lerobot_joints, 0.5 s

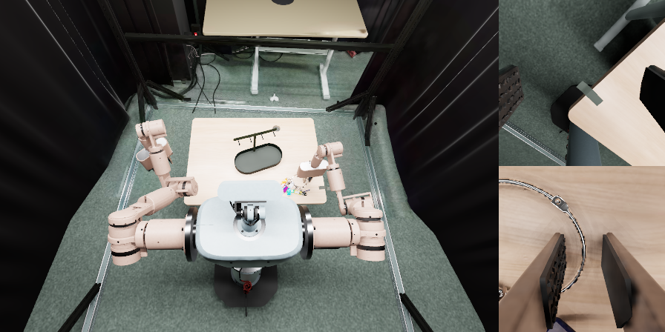R joints -67 73 79 -92 21 111 6, 426 -351 12, 1 0 -100, 10 -99 1, 24. L joints -128 -106 84 -105 24 138 -29, 426 425 183, 2 0 -100, 69 -73 2, 82. Camera -191 16 1357, 47 -2 -88, -2 -100 2
{"right_j1.pos": -67.1, "right_j2.pos": 72.5, "right_j3.pos": 79.4, "right_j4.pos": -91.7, "right_j5.pos": 21.3, "right_j6.pos": 110.6, "right_j7.pos": 5.6, "right_grip.pos": 29, "left_j1.pos": -128.0, "left_j2.pos": -105.8, "left_j3.pos": 84.5, "left_j4.pos": -104.6, "left_j5.pos": 24.3, "left_j6.pos": 138.5, "left_j7.pos": -29.5, "left_grip.pos": 100}

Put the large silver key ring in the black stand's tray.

{"right_j1.pos": -67.3, "right_j2.pos": 72.6, "right_j3.pos": 79.4, "right_j4.pos": -91.7, "right_j5.pos": 21.3, "right_j6.pos": 110.5, "right_j7.pos": 5.8, "right_grip.pos": 17, "left_j1.pos": -128.0, "left_j2.pos": -105.8, "left_j3.pos": 84.5, "left_j4.pos": -104.6, "left_j5.pos": 24.3, "left_j6.pos": 138.5, "left_j7.pos": -29.5, "left_grip.pos": 100}
